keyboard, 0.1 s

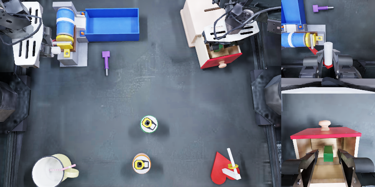R 250 666 274, 0 100 -1, -98 0 -17, 39. L -245 553 217, -1 100 0, 3 0 -100, 16. Camera 744, 0 98 18, 100 0 0

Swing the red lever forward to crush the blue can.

L> r3 w6 x16
